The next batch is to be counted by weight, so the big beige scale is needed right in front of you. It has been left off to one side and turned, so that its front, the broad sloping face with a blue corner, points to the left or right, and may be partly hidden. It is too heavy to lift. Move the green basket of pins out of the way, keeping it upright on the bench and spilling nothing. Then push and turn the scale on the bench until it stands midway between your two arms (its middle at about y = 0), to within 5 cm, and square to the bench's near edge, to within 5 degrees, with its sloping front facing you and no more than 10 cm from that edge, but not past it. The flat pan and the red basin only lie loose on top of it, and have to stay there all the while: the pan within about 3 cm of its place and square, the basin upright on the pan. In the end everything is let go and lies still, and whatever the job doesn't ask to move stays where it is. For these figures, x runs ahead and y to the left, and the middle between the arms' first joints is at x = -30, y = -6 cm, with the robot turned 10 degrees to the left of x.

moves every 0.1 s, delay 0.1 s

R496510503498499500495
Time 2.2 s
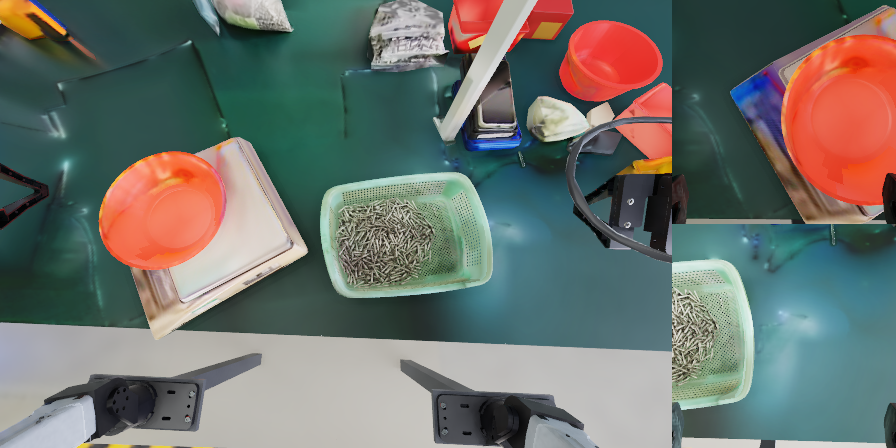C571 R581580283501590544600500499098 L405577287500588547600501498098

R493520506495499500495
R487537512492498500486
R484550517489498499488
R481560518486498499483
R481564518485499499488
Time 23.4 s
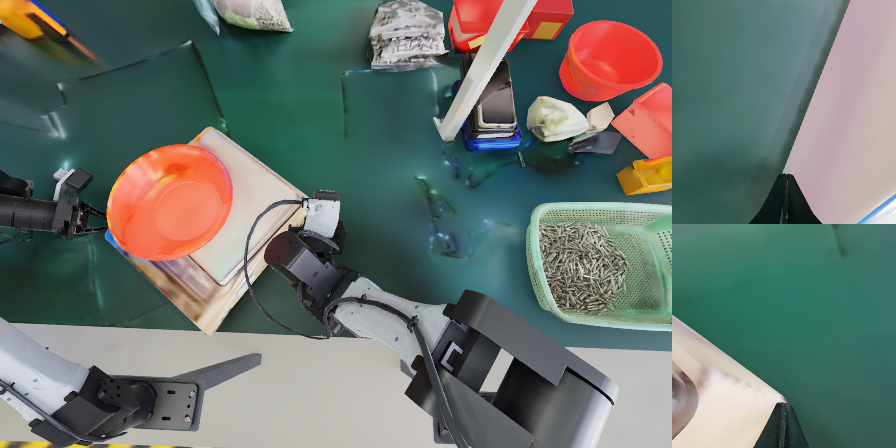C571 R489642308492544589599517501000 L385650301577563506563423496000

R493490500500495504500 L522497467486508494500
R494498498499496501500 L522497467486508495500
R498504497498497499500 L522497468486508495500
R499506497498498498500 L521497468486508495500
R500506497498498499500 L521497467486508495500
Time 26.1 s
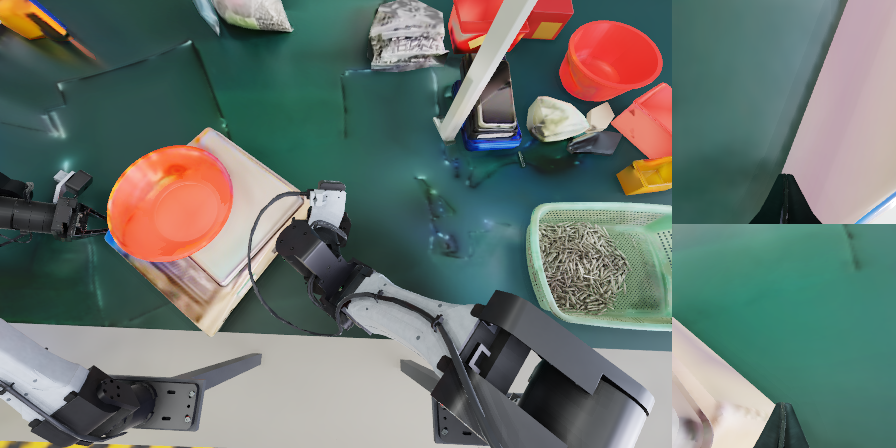C571 R489639310484544588597522507000 L385650299578563505563422496000

R502500501 L518497469487507495500
R502500501 L519498469487507495500
R516494497499500496500 L519498468487507495500
R530488494497498493500 L518498469487507495500
R549476490494497490500 L518497469487507495500
R558468489493495489500 L518497469487507495500
R561464487492495490500 L518497468487507495500
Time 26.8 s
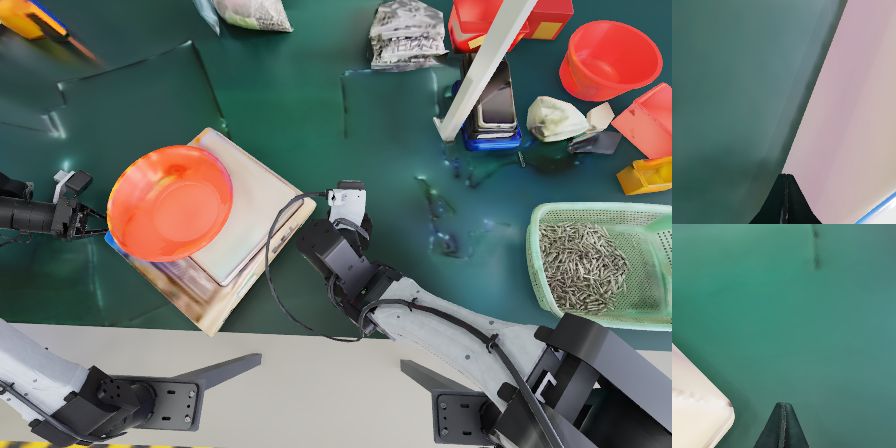C571 R505633307490552585599510505000 L385650299578563505563422496000

R560466486491494490500 L518498468487507495500
R558469485491495491514 L518497469487507495500
R558471485491496492514 L518497469487508495500
R558472485491498494538 L518498469487507495500
R558471485491500495529 L518498468487507495500
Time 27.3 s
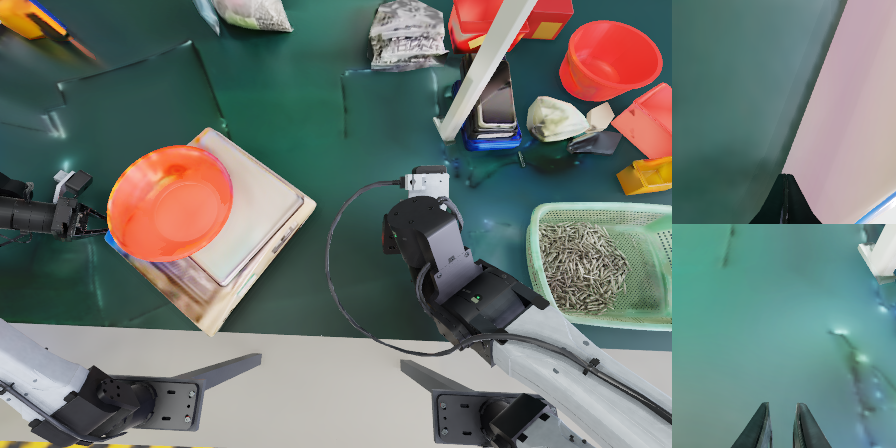C571 R533620300499563578600497504021 L385650299578563505563422496000

R556467487492503497540 L518498468486507495500
R554459491494505499529 L518497468487507495500
R544459495498505501540 L518498468486507495500
R535464496500505502529 L518498468486507495500
R516477499501501502514 L518498468487507495500
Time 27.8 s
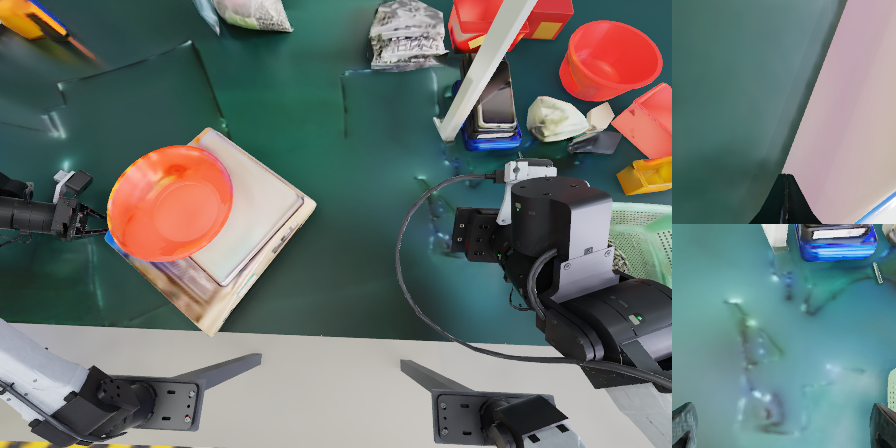C571 R562609292513573567599490491097 L385650299578563505563422496000

R503485504 L518498468486507495500
R496490505501498502500 L518498468486507495500
R496491505 L518498468486507495500
R496491506 L518498468487507495500
R496492506 L518498468487507495500
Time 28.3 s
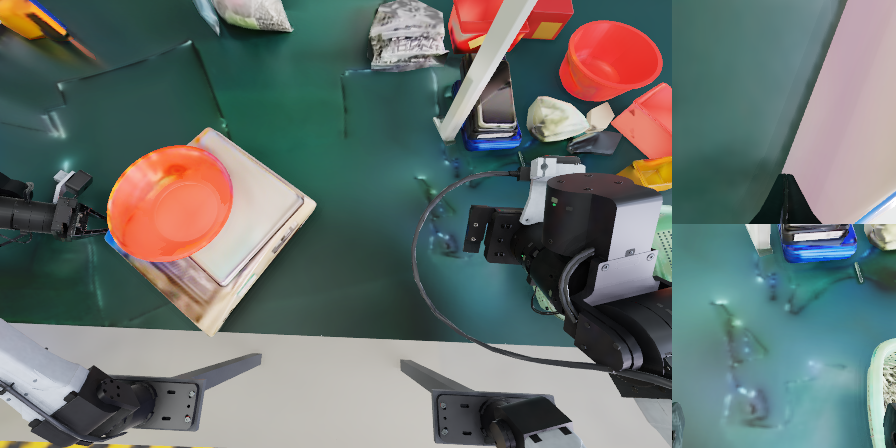C571 R563606292513573568599490491098 L385650299578563505563422496000

R497495505 L518498468486507495500
R498499503 L518497469487507495500
L518498468487507495500
L518498468486507495500
L518497468487507495500
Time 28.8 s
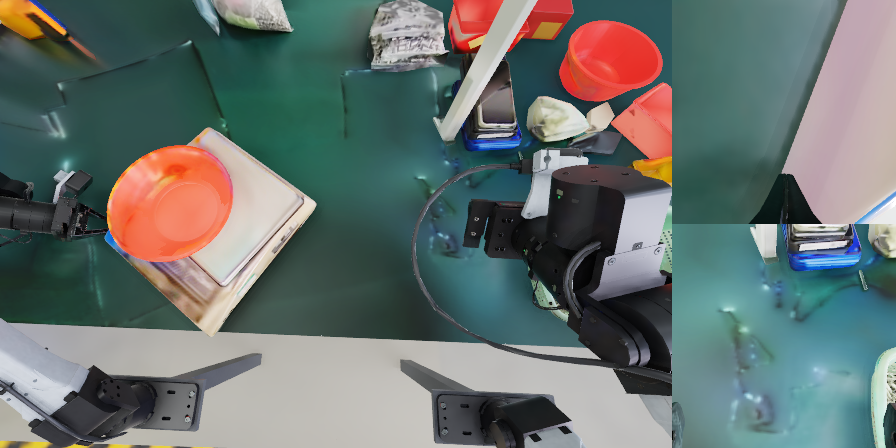C571 R562605293511573568599492492098 L385650299578563505563422496000

L518498468487507495500
L518498468487507495500
L522496469489508494500
L529496469492509493500
L534494470494509493500
L539494470495510492500
L544493470495511491500
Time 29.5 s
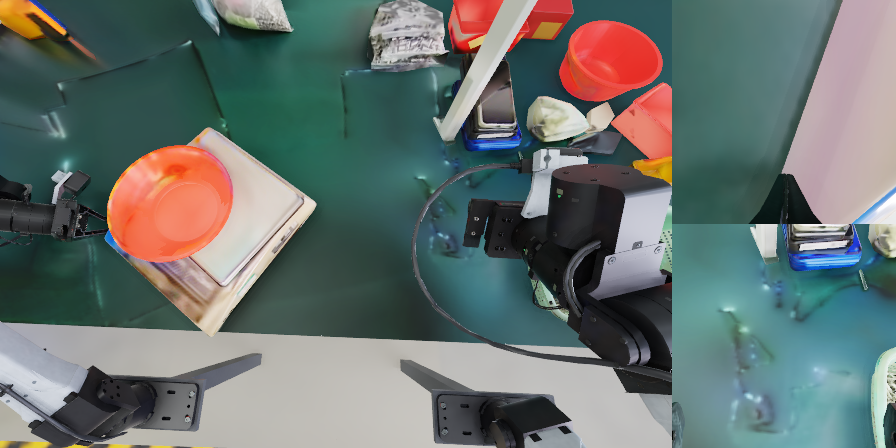C571 R562605293511573568599492492098 L385650299577563508564424491000

L549493470494511490500
L552492471494511488500
L556492472494511486500
L560491475495511485500
L568489473492512483500
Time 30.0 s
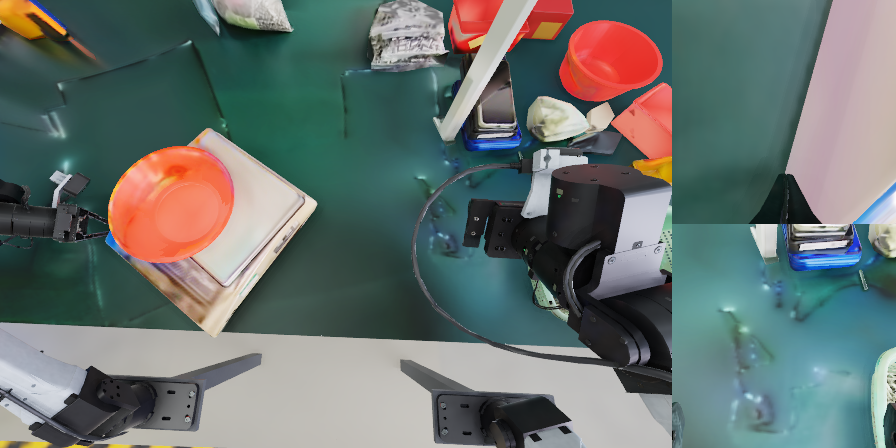C571 R562605293511573568599492492098 L386650298576565510565426483000

L566487476496510485500
L569487478495509483500
L571485480496509482500
L570486481494508480500
L571485483495508479500
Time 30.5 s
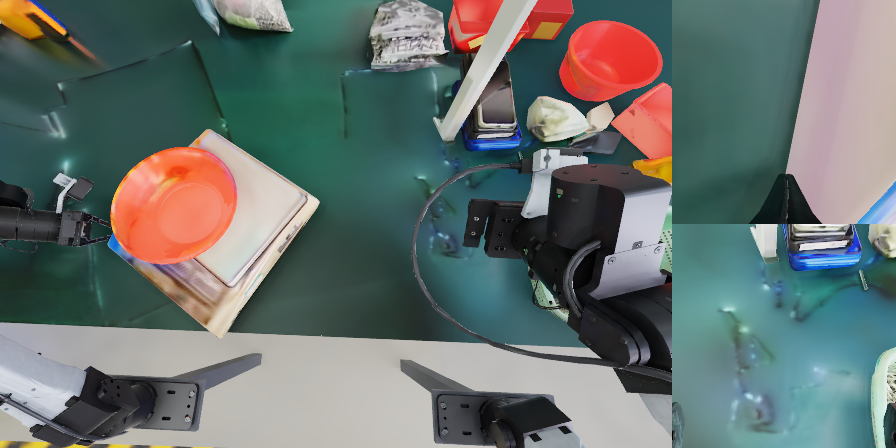C571 R562605293511573568599492492098 L388651297573567510567430475000

L583481481494509477500
L574481483495507479500
L573482484492505477500
L568482486492503477500
L570481488495503477500
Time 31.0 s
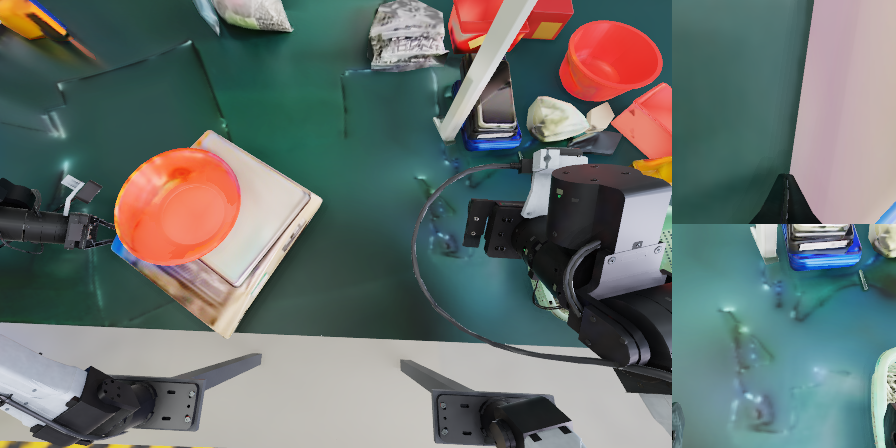C571 R562605293511573568599492492098 L391651295573567508566431471000

L568481488495503478500
L571480489496504477500
L570480489495504476500
L569480489494504475500
L568480489494503475500
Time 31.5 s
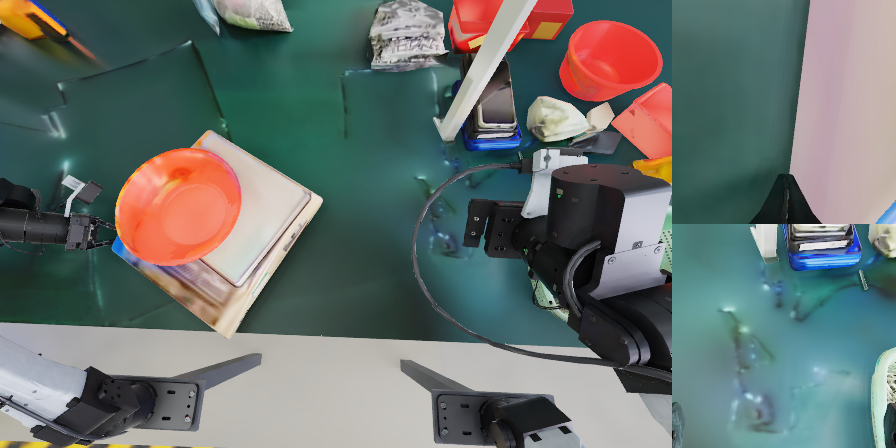C571 R562605293511573568599492492098 L391651295573568509567433467000

L576478488492504473500
L570479489493502475500
L568479490493502476500
L571479490495503475500
L571479490495503475500
L569479490495503475500
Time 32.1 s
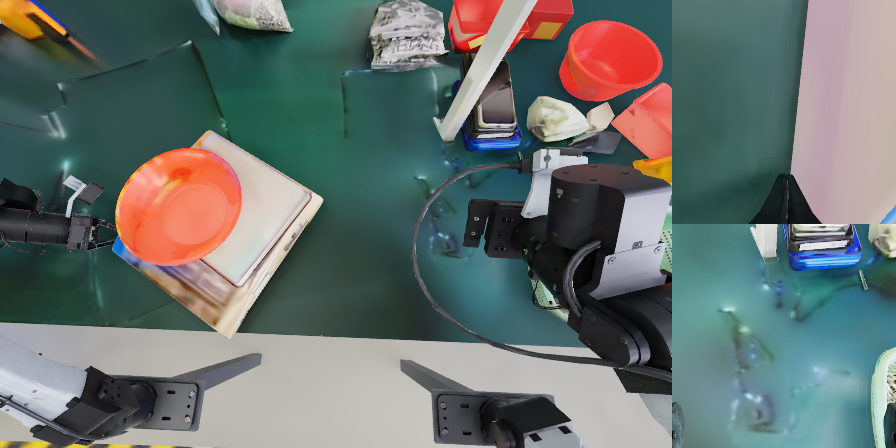C571 R562605293511573568599492492098 L391651295573568509566433466000

L568478491494502475500
L568479490496502475500
L569479489498503475500
L568479489497503474500
L567479489496502474500
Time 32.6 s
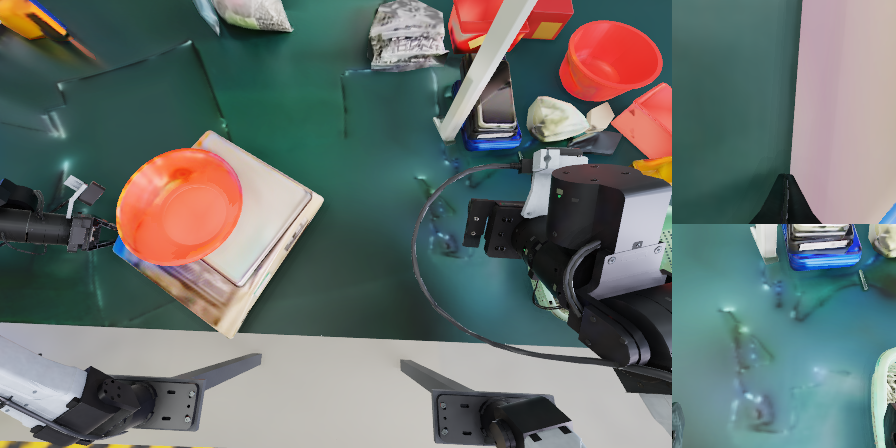C571 R562605293511573568599492492098 L392651295573568509566435463000

L568479489496502474500
L567479489495501474500
L568479488497502473500
L567478489499502473500
L566477489500502473500
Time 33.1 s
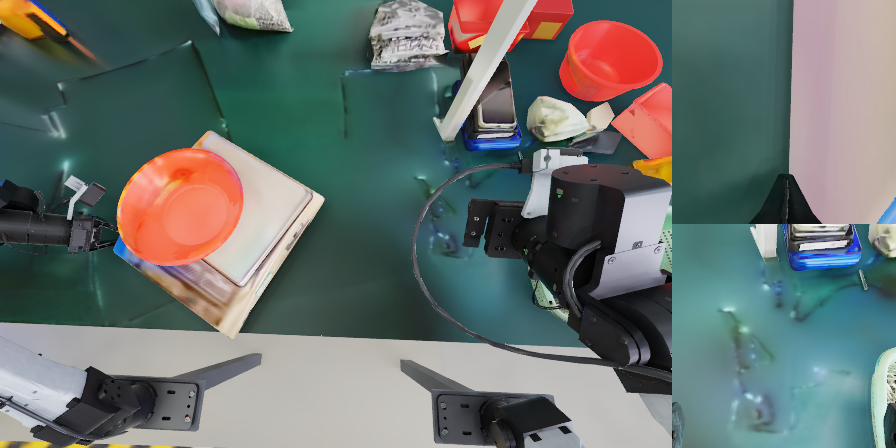C571 R562605293511573568599492492098 L393651294574567510564436458000

L566477489501502474500
L567477488501502474500
L567478488501502475500
L569477487501502475500
L569478487499503475500
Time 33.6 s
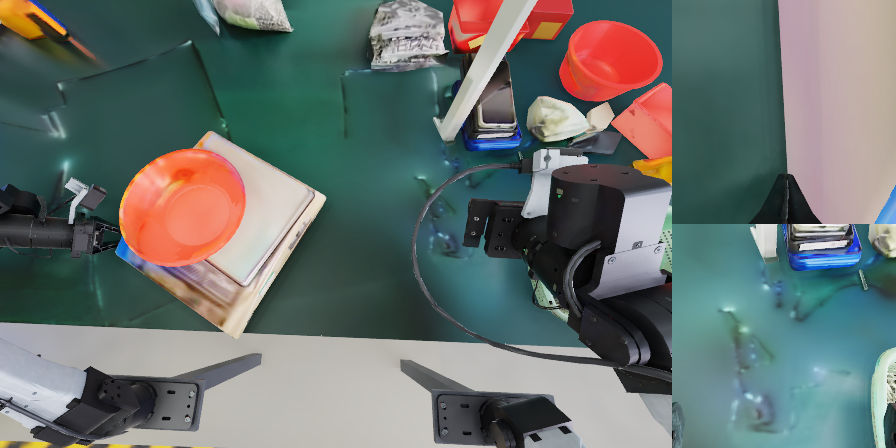C571 R562605293511573568599492492098 L394651294575565512562438452000

L579475485497504472500
L571475487499502475500
L569476488496501475500
L568476489498502476500
L565476489500503476500
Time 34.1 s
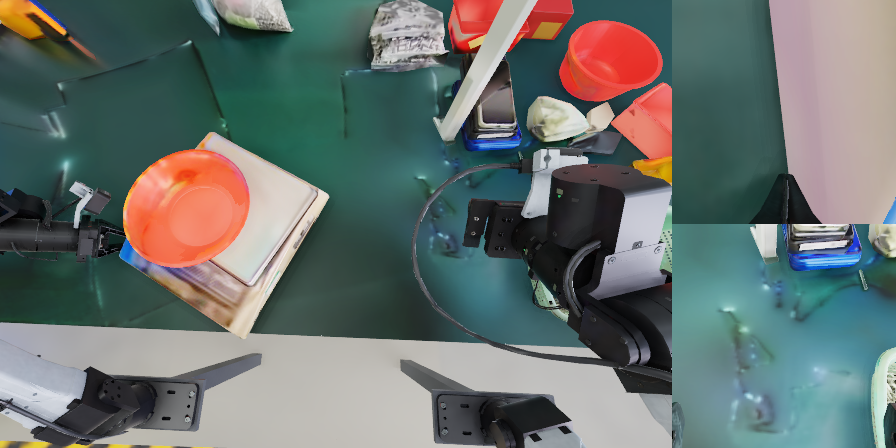C571 R562605293511573568599492492098 L397652293576564513560439448000

L565476489501503476500
L566476488502504476500
L566476488502503476500
L565476488502504476500
L574474486500504473500
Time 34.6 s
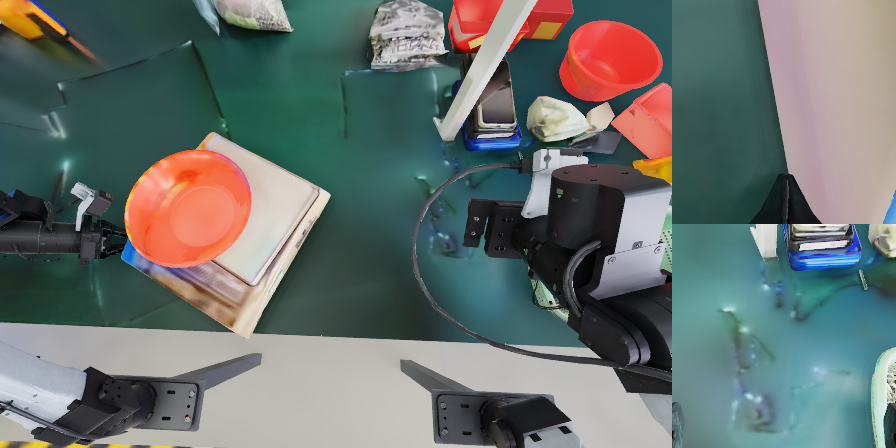C571 R562605293511573568599492492098 L398652292576563513558442443000

L570474487503503476500
L567475488500502475500
L574472486497503473500
L568474488499502476500
L567474488499502475500
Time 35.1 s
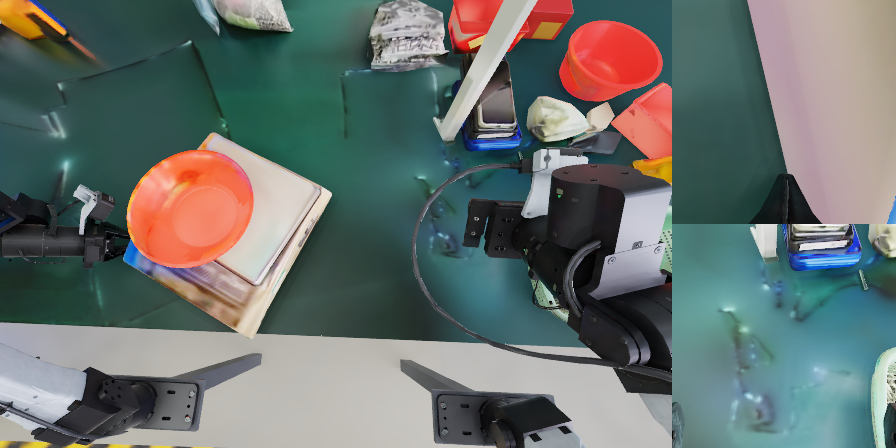C571 R562605293511573568599492492098 L400652291577563515557445439000

L564474489501502476500
L563474489503502477500
L563474489504503477500
L564474488503503475500
L564474488504504475500
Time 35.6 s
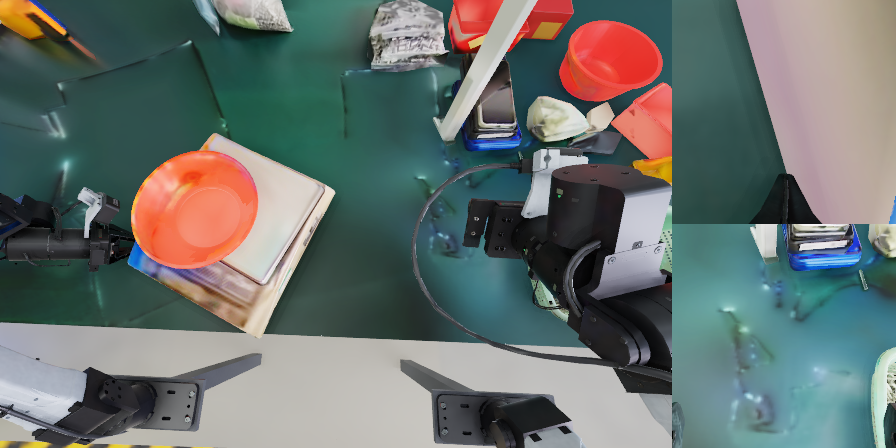C571 R562605293511573568599492492098 L402652291577562517556448435000

L564474488504504475500
L568473487505504475500
L565474487503504474500
L565473487502504474500
L562474488502504475500
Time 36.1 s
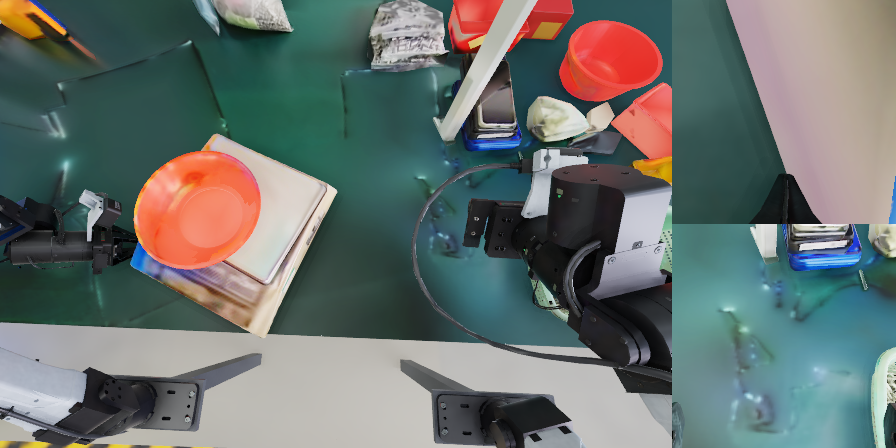C571 R562605293511573568599492492098 L404652290577561519554452431000

L560473489501503475500
L558473489500502476500
L557474490500502476500
L556474490500502476500
L555473490500502476500
L555474490500502476500
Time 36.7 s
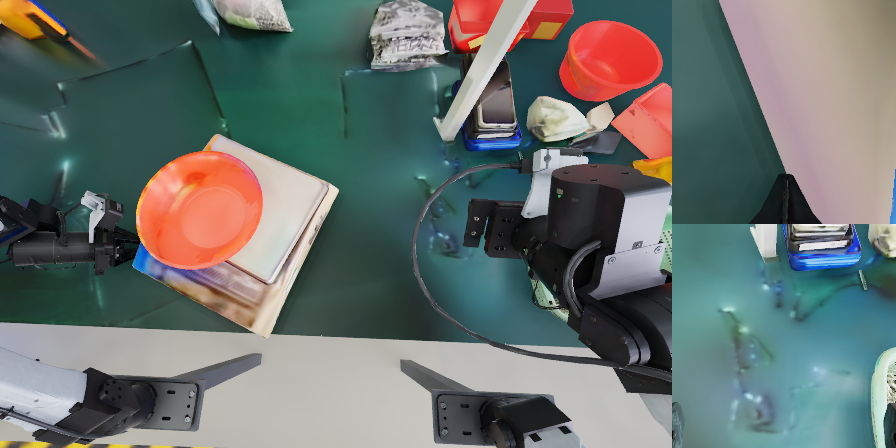C571 R562605293511573568599492492098 L405652290578560519553453430000

L555474490499502476500
L555473490499502476500
L555474490499502476500
L555474491499502476500
L554474491499501476500
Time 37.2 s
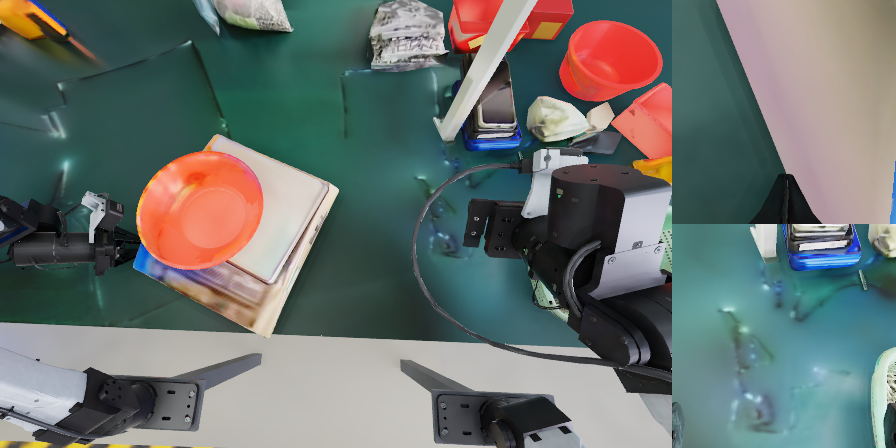C571 R562605293511573568599492492098 L405652290578560518552453429000

L554474492499501476500
L554474492499501476500
L556473491501502476500
L559473491503502476500
L561472490504503476500
L562471489505503476500
L561471489505504475500
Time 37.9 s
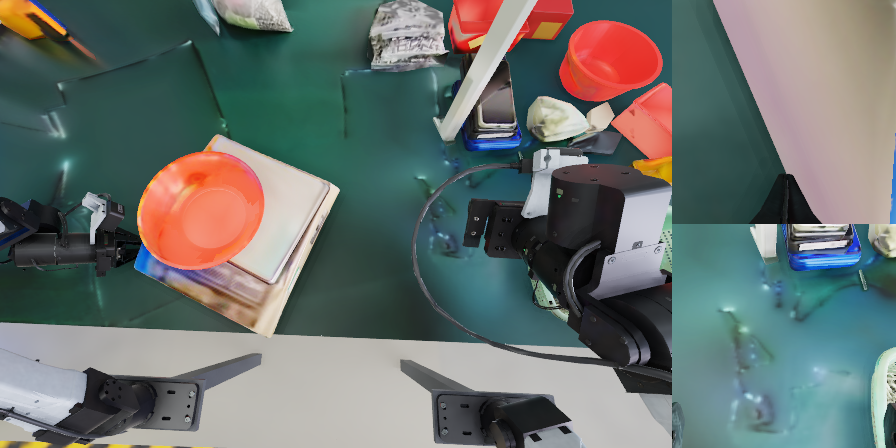C571 R562605293511573568599492492098 L406652290578560519552454428000

L571469486505506474500
L567470488507505476500
L566470488505505476500
L573468486504506474500
L567470488504504477500
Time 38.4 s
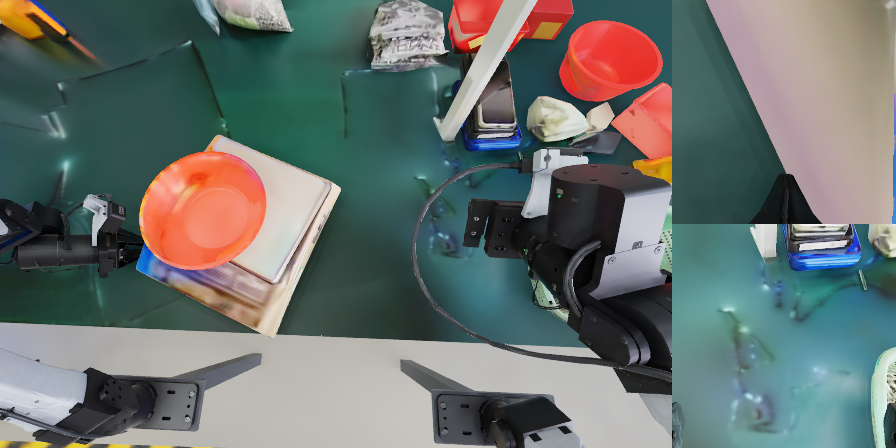C571 R562605293511573568599492492098 L407652290578559521551458425000

L565470488503504475500
L576467486503506474500
L569469487503505477500
L582467484502507474500
L572470485501505478500
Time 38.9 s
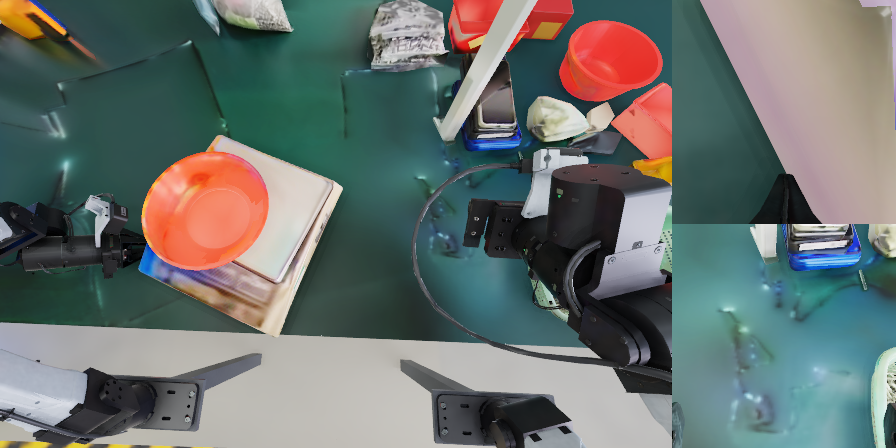C571 R562605293512573568599492492098 L409652290578558523551463423000

L581468482498506473500
L573469483498505476500
L595466477498509473500
L583470477496508478500
L566471480496504476500
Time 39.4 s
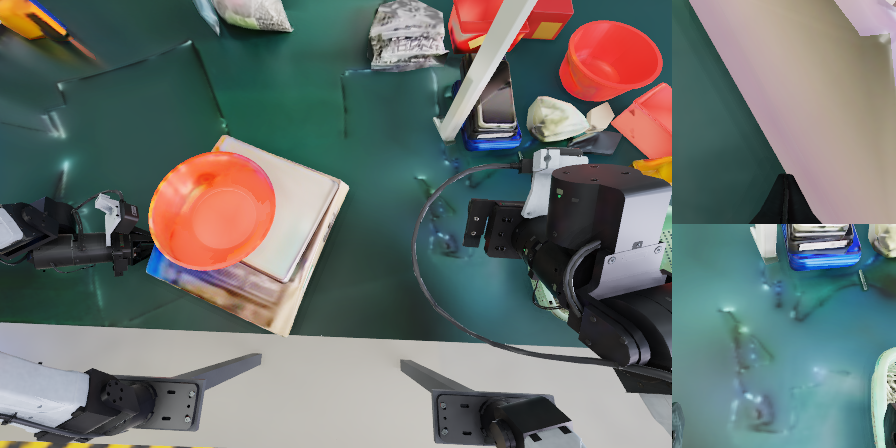C571 R562605293512573568599492492098 L416652290579557522549463421000

L559470485500503476500
L559469485502504476500
L560468484503506475500
L561468484503507475500
L561467483504508474500
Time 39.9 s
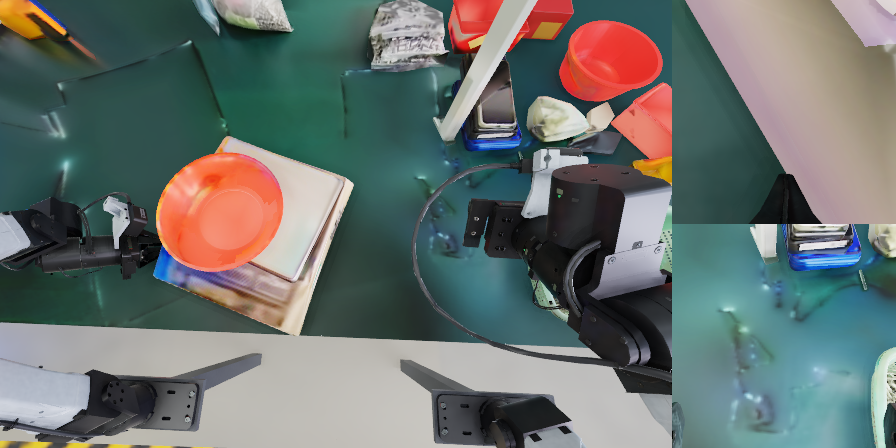C571 R562605293512573568599492492098 L417652290576559526552467421000

L562467482504508473500
L573464480504510471500
L568466480503509473500
L563466481501508471500
L574464478501510469500
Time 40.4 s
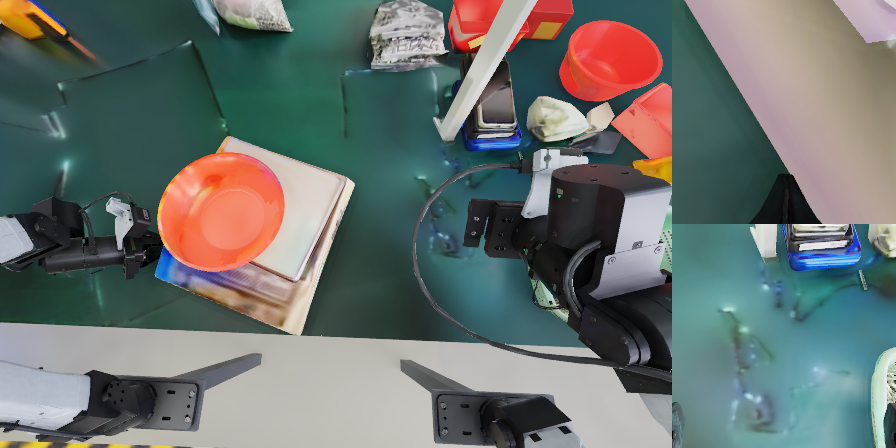C571 R562605293512573568599492492098 L418652291576559527552470420000

L568466479500509472500
L562465480499509471500
L569464477499510468500
L564466478499509471500
L562465480500509471500
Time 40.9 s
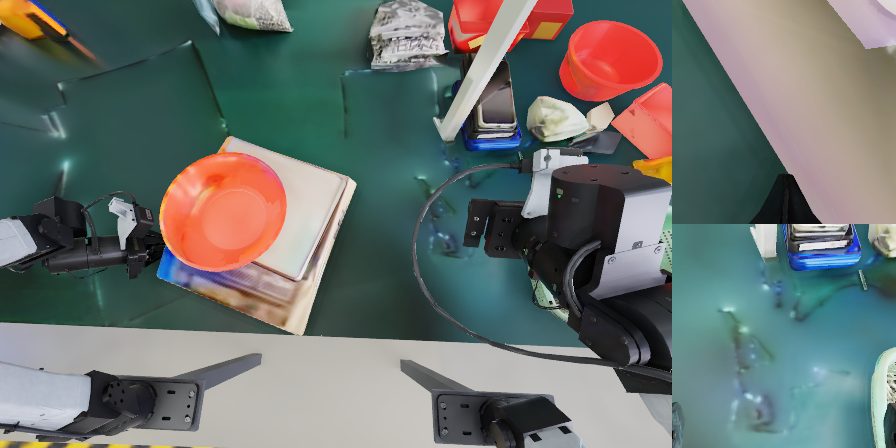C571 R562605293512573568599492492098 L419652291575560528553471420000

L560465480500509471500
L572464477500511469500
L567466478500509472500
L562465479500509471500
L500500500500500500500
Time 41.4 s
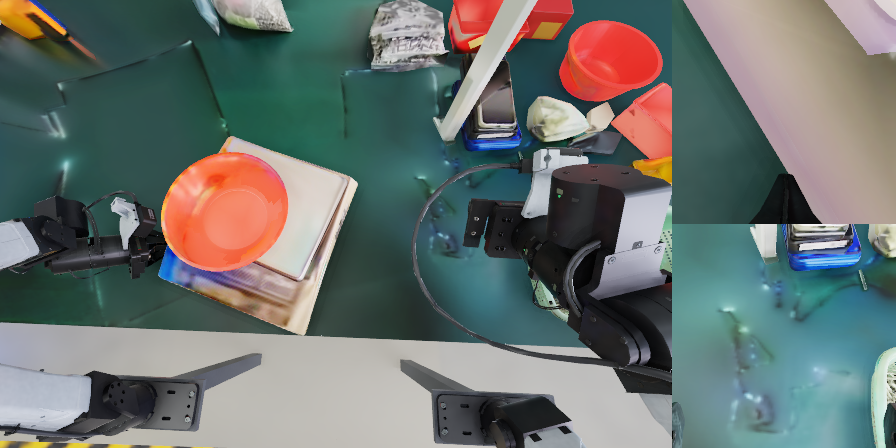C571 R562605293512573568599492492098 L420652291574561528553472420000

L500500500
L500499500
hold
L502499499
L502499498
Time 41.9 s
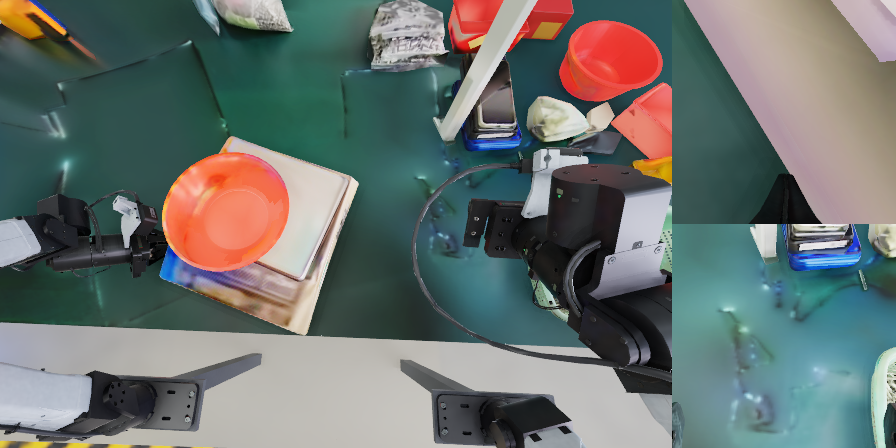C571 R562605293512573568599492492098 L420652292575560528553471420000

L502499498
L502499498
L500494497501500495500
L500489497502498491500
L500489499503499492500
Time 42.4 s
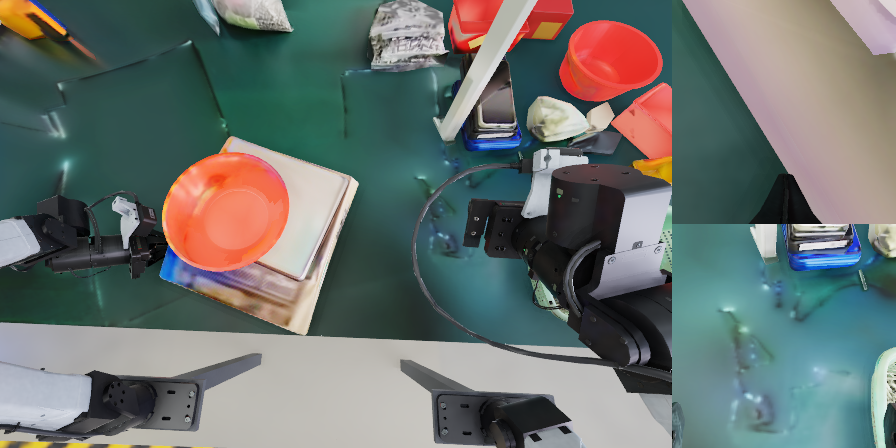C571 R562605293512573568599492492098 L420652291576559527552469421000

L501491500504500494500
L512491497503502492500
L521490495502503489500
L530487491501504485500
L539484487500504481500
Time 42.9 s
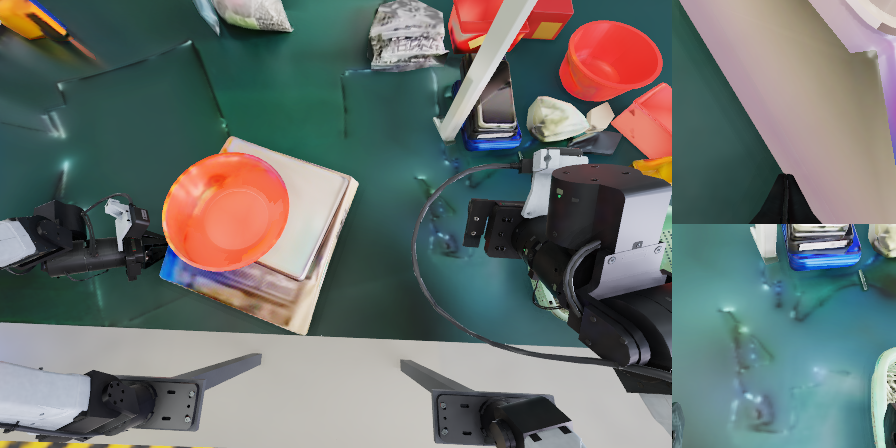C571 R562605293512573568599492492098 L420651290579555529552467421000

L547480483500505477500
L555475478498506473500
L556474477499508474500
L553472480501510475500
L553471480503511476500
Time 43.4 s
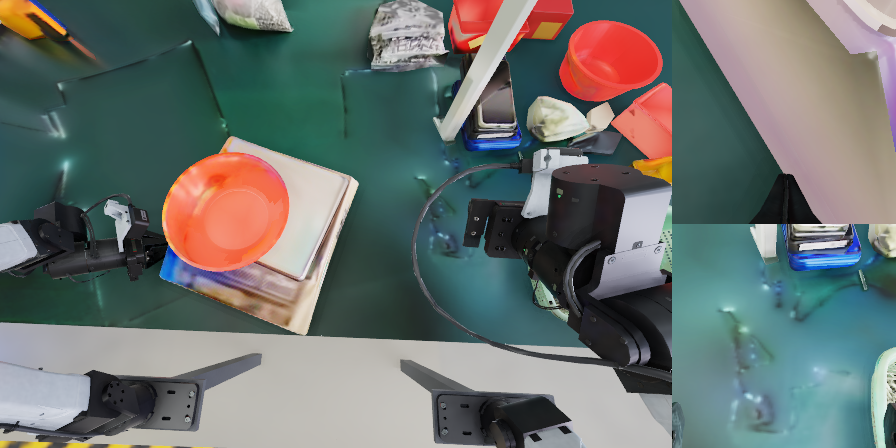C571 R562605293512573568599492492098 L420651291579553531552469421000

L554471480504513476500
L555472479505513475500
L553472481506512474500
L551472483506511475500
L551471483506511474500
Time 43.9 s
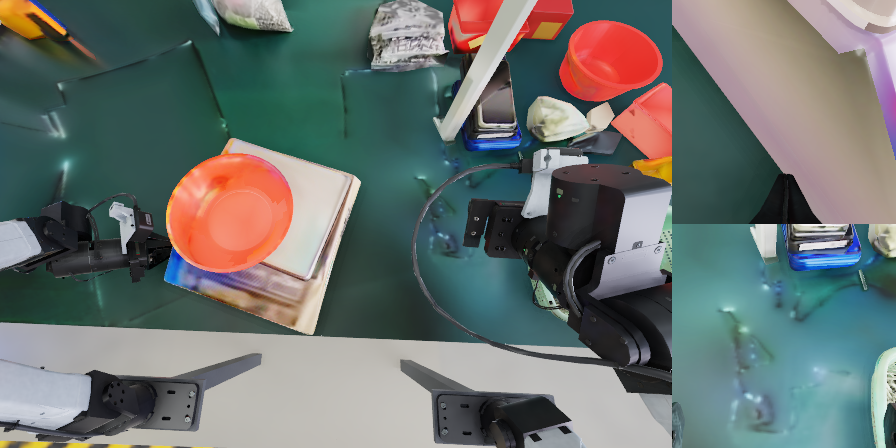C571 R562605293512573568599492492098 L422651290581553527546472416000

L552471483506511474500
L553471483506511474500
L551471483505510474500
L550471483504510474500
L550471483504510475500
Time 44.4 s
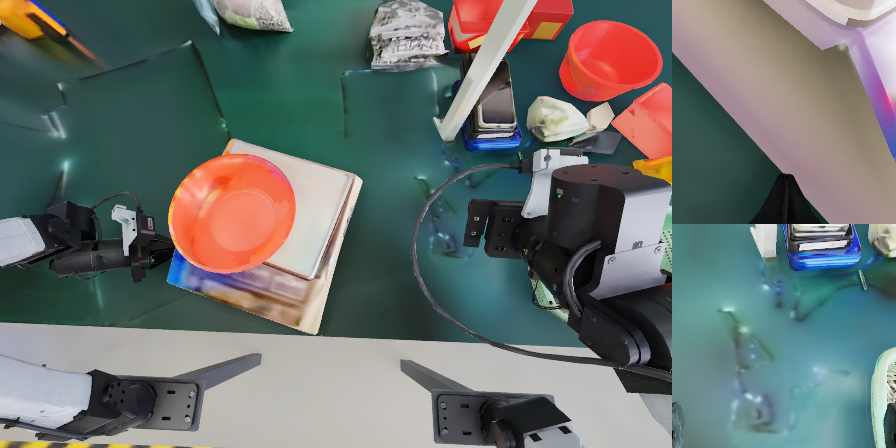C571 R562605293512573568599492492098 L423651289583550524540477411000

L550470485505509476500
L550470486505508477500
L550470486505508476500
L550470485505508476500
L551470485505509476500
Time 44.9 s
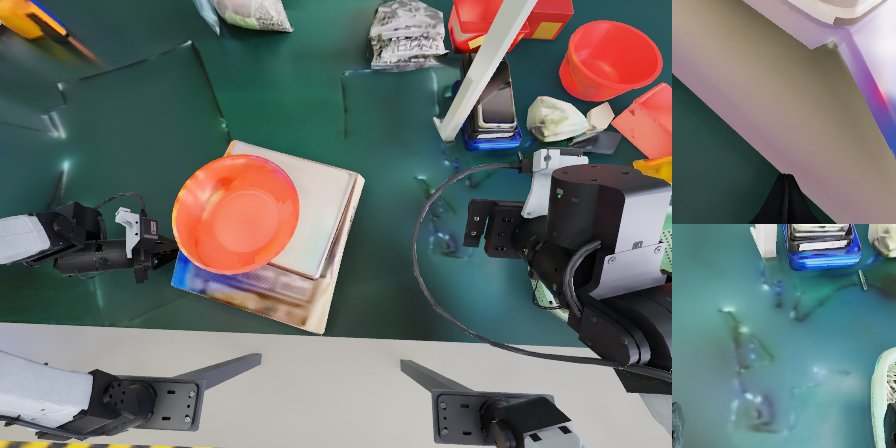C571 R562605293512573568599492492098 L426651288585549521534481408000

L551469485504508476500
L551469485504508476500
L562465484506510474500
L559466485507509476500
L564464484506510475500
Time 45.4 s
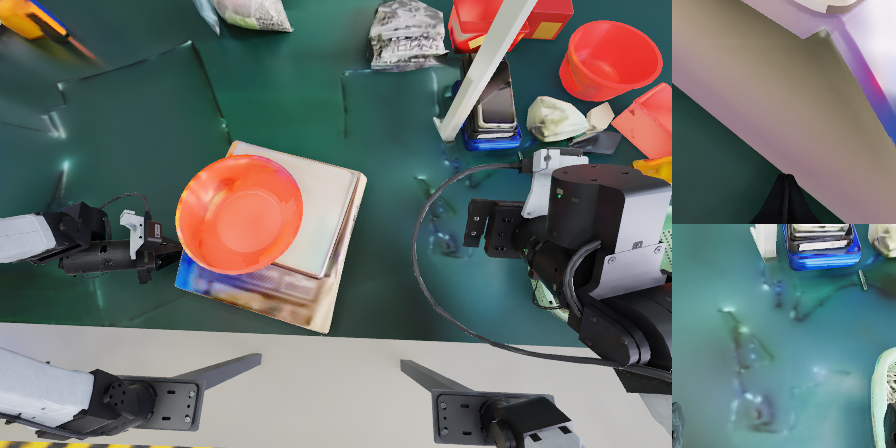C571 R562605293512573568599492492098 L427652288586547520531484406000

L559464482504509476500
L577459481508513474500
L567463478503511478500
L552464480498507476500
L553463480499507476500
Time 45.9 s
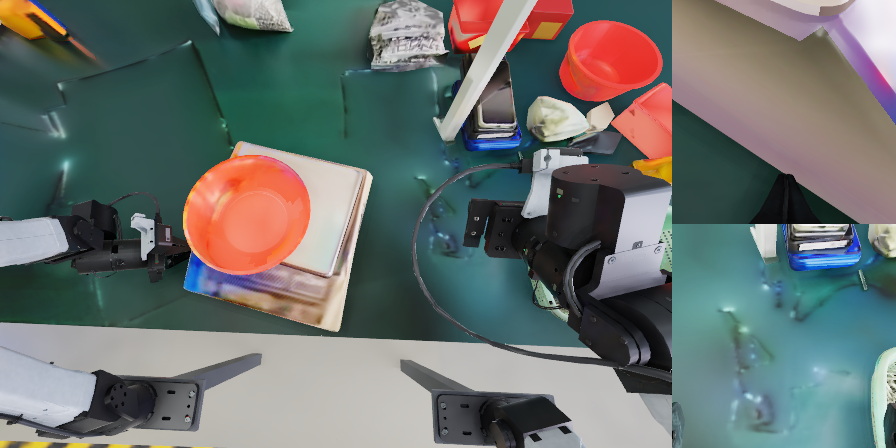C571 R562605293512573568599492492098 L431652288587546519527489404000

L556462479500508477500
L552463479498509475500
L545462480499509474500
L542462481501510474500
L551458480503512473500
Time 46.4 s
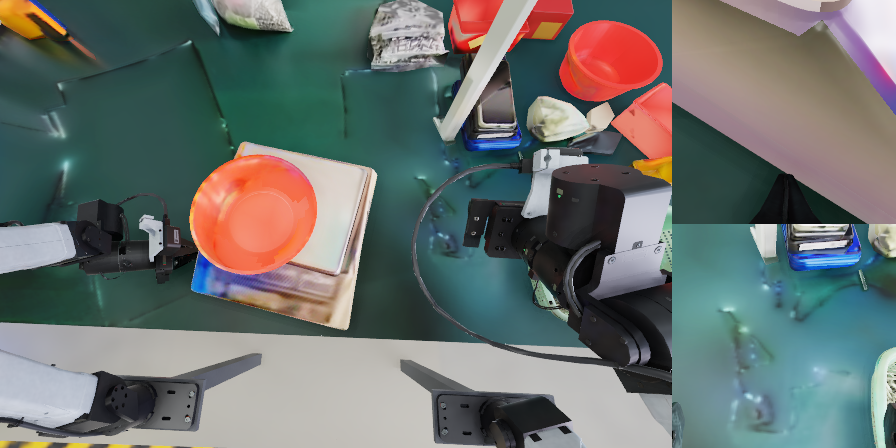C571 R562605293512573568599492492098 L435652287586547519526491404000

L550460481504511474500
L557457480504511472500
L555460480504510474500
L549460480501511474500
L560456479504513473500
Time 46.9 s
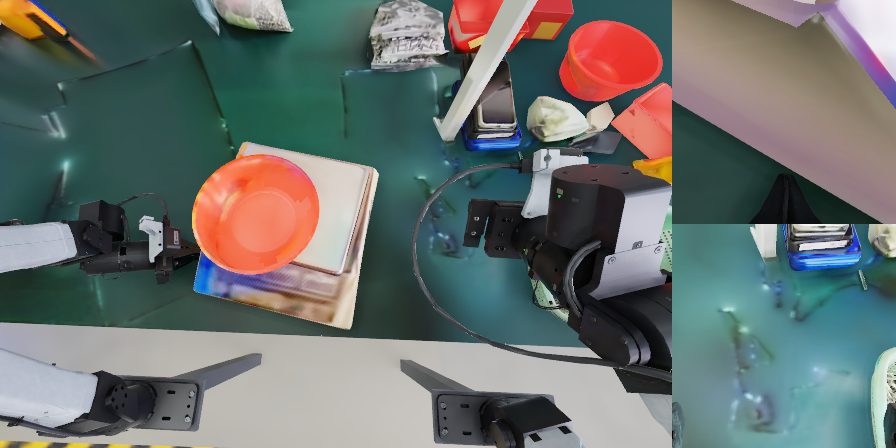C571 R562605293512573568599492492098 L436652287587545518524492403000

L557458479503512475500
L568455477505515474500
L558460474499512477500
L500500500500500500500
L500500500500500500500
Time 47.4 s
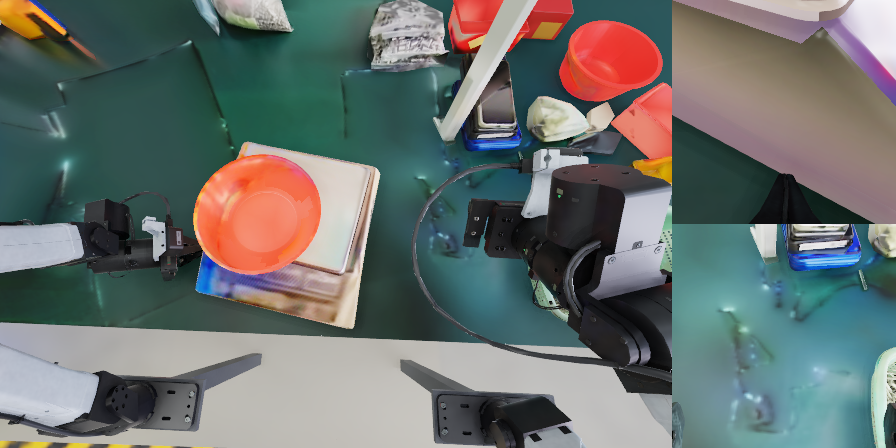C571 R562605293512573568599492492098 L438652289588543519523496403000

L502499501502501497500
L506497499503502498500
L506496497501502498500
L506496497501502498500
L502494499501502498500
L499492500502502498500
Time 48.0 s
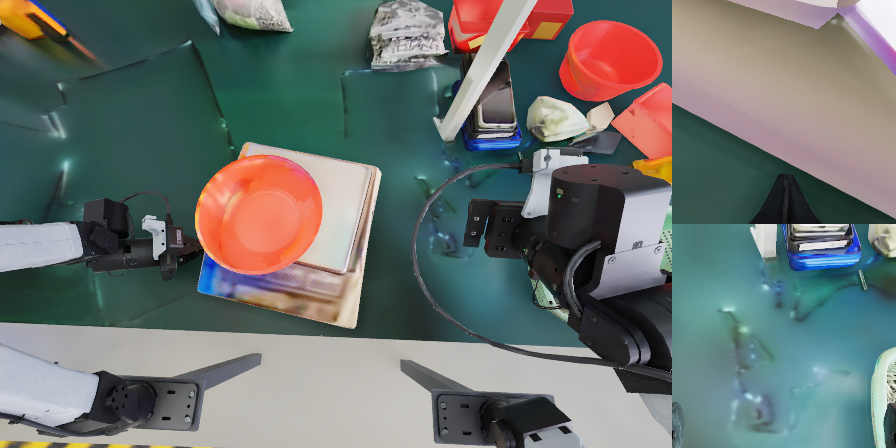C571 R562605293512573568599492492098 L437652289588543520524496403000

L492492495498503504500
L486494489495504510500
L483487478492511518500
L482478472492519523500
L486491474497523522500
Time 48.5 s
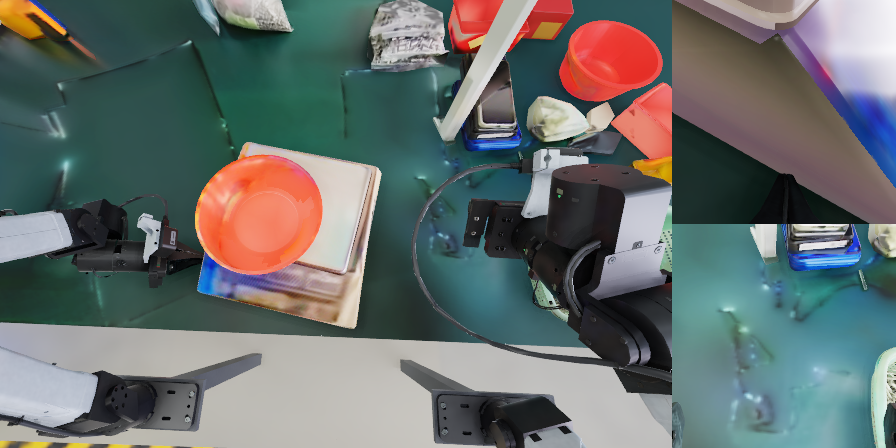C571 R562605293512573568599492492098 L435646280586551501515475404000

L490511476501524519500
L495517479500518513500
L497512486500511508500
L497506493500506505500
L499503495500504503500
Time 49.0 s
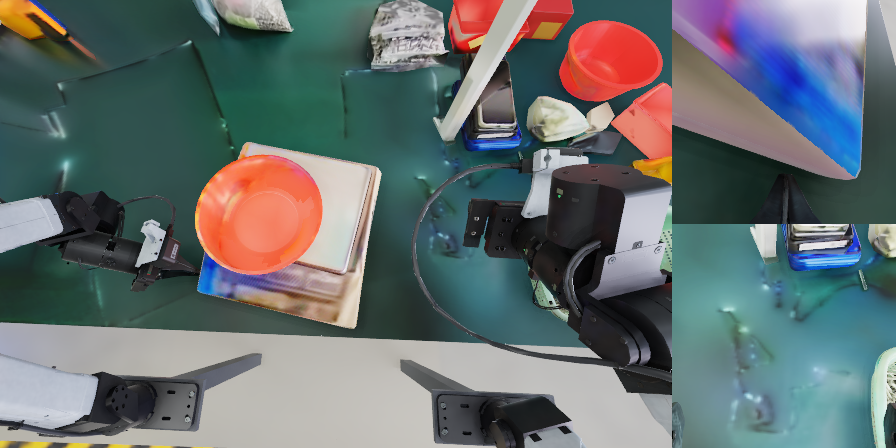C571 R562605293512573568599492492098 L432648275577563487502478403000

L500502496500503502500
L501501496500503502500
L501501497
L501500497
hold
